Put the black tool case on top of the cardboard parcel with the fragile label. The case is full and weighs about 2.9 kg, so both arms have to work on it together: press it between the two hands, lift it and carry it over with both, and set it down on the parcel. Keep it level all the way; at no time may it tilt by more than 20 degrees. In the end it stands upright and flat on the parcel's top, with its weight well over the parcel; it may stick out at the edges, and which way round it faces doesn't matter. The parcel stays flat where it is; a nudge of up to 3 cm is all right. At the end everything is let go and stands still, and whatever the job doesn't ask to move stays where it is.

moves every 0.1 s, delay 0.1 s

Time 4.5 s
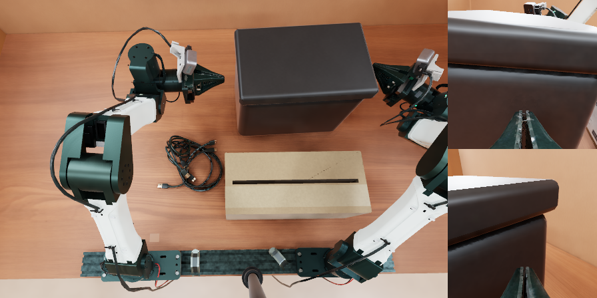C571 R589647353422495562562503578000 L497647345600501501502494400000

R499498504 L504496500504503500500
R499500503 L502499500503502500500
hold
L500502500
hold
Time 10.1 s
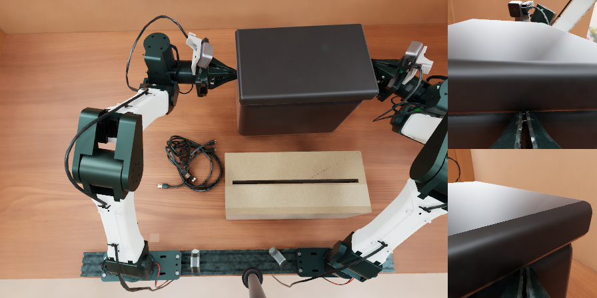C571 R580644353418495557557503582000 L505644345600501493493496400000

R483476500508495495500 L512471496511501498500
R481472499510495495500 L514465495512502498500
R479467499511495494500 L515459494514502497500
R477463499512495494500 L516454493516502497500
R476459499513495494500 L517450492517502497500
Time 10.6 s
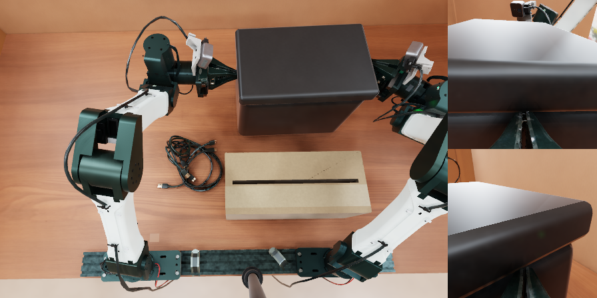C571 R580644353418495557557503582000 L505643345600501494494496400000

R474454496515495493500 L517445489518502497500
R473449494515494492500 L516439486519503496500
R472446490515494492500 L514436483520503496500
R471443486515494492500 L513434480519503496500
R469439482515494492500 L510432476518503497500
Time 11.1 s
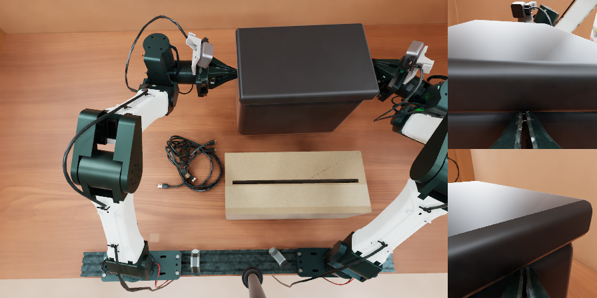C571 R580642353418495557557502582000 L505642344600501495495496400000

R468439479514494492500 L509430475517504497500
R467439477514494492500 L507429474519504497500
R467439476515494492500 L506431473519504497500
R466440474515493492500 L504432471519504497500
R466441473513493492500 L504433470518504497500
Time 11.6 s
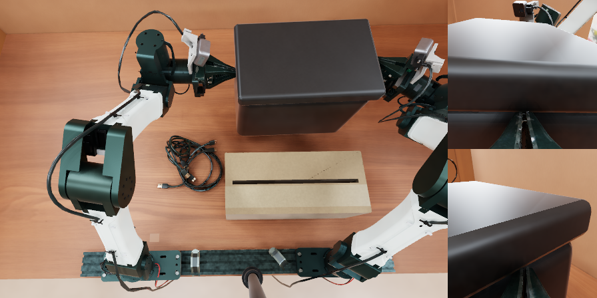C571 R579633348419495559559502581000 L504634339600501496496496400000

R465441472512493492500 L503433470518504497500
R465440470514493491500 L502433470517504497500
R465439470516492490500 L502433470517504497500
R465441470514492491500 L502434470516504497500
R466442470513492491500 L502435471515503498500
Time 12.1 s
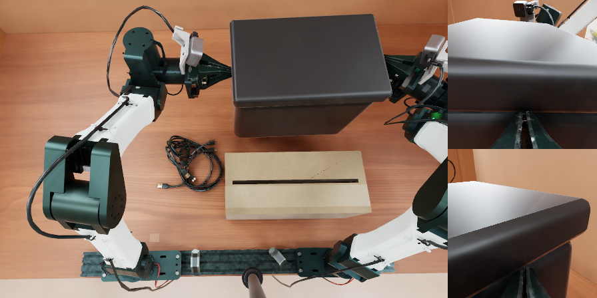C571 R576624342420495559559502581000 L501625334600500496496497400000

R466443469512492491500 L501436471515503498500
R466443470514492491500 L502436472517503498500
R466441470516492490500 L502437473518503498500
R467443471514492490500 L502438475518503498500
R468442472513491491500 L503438477519503497500
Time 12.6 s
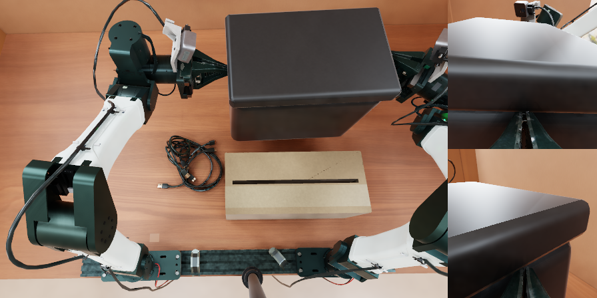C571 R574616338420495560559505580000 L499617329600501497497494400000

R468440473517491489500 L503437479520503497500
R469439474516491489500 L504435480518503498500
R469437476515490489500 L505433481517503498500
R470438477517490488500 L506434483521504497500
R470439477519491487500 L506436484524504497500
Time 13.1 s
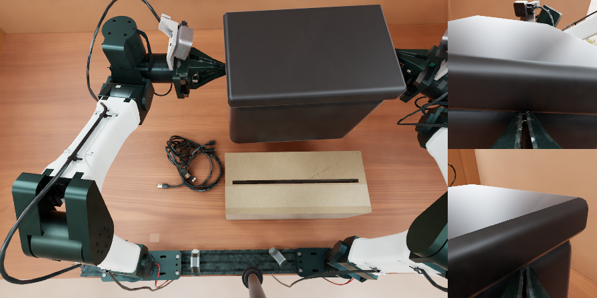C571 R574613337419495559559507581000 L499614328600501497497491400000

R470437477519491488500 L506434483523504497500
R470435478519491488500 L506432484522504497500
R470436478519490487500 L506434483522503497500
R470435478518490488500 L506432483521503497500
R470436478518491488500 L507432483520503497500
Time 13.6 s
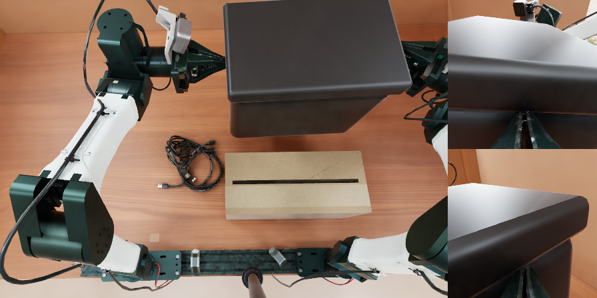C571 R574608338419495558558506581000 L499609329600501497497493400000

R470438478518491488500 L507434483520503497500
R470437478519491488500 L507433482520503498500
R470440476519492488500 L507438482520503498500
R470438476519492488500 L507435481524503497500
R470441476519492488500 L507437480525503497500
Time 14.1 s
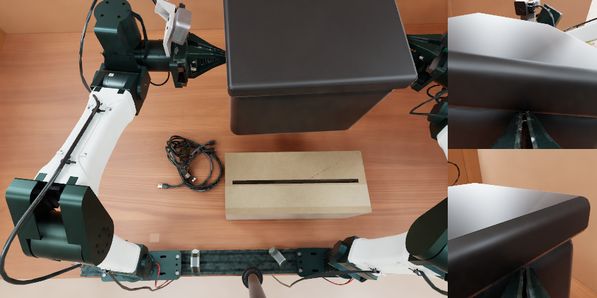C571 R574605338418496558557507582000 L499606330600501497497490401000

R470437475519492488500 L507435479524503497500
R470439475519492488500 L507436479524503497500
R470440475519492488500 L507438479524503497500
R470439473519493489500 L507437477524503497500
R470441473519493489500 L507439477523503497500
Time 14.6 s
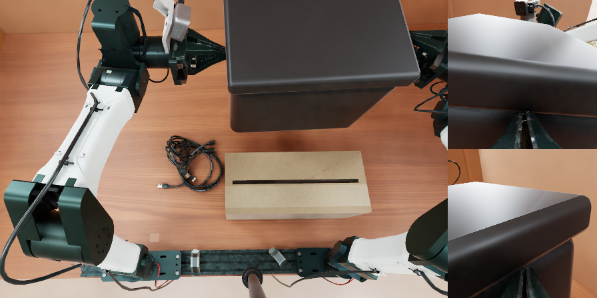C571 R574603338418496557557506582000 L499604330600501497497491400000

R470442474519493489500 L507439477523503497500
R470440473518493489500 L506437475523503497500
R470440473518493489500 L506437476523503497500
R470441473518493489500 L506438476523503497500
R470441473519493489500 L506439476523503497500
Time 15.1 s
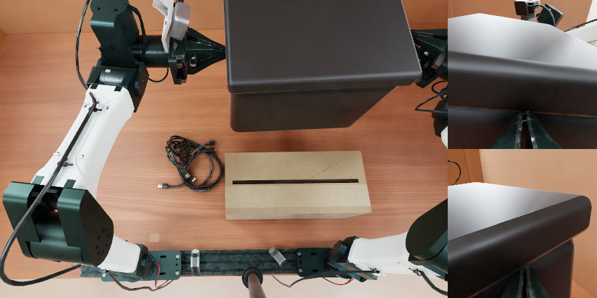C571 R574602338418496557557505582000 L499603330600501497497491400000

R470442473519493489500 L506439476523503497500
R469440470518494489500 L505437473523503497500
R469443472517494490500 L505438473522503497500
R469442472519494489500 L506439474522503497500
R469442472520494488500 L506440474522503497500
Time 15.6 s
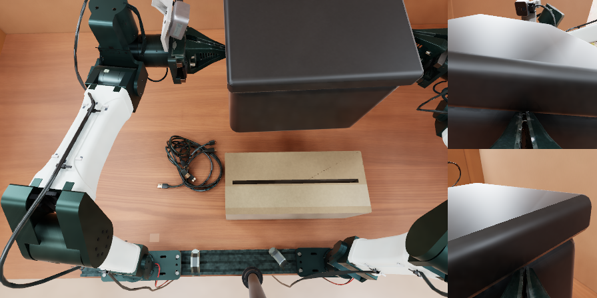C571 R574602338418496557557508582000 L499603329600501498498491400000

R469442472520494488500 L506440474522503497500
R469442472521494488500 L506440474522503497500
R469441472521494487500 L506441474522503497500
R469442472521494488500 L506441474522504497500
R469442472521494487500 L506442474522504497500
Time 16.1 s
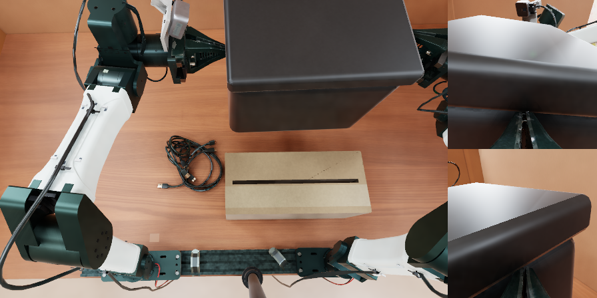C571 R574602338418496557557509582000 L499602329600501498498491400000

R469442472521494487500 L506442474522504497500
R469442473522494487500 L506442474522504497500
R469441473523493487500 L506442474522504497500
R469441473523493487500 L506443474522504497500
R468441470520493489500 L505441471522504497500
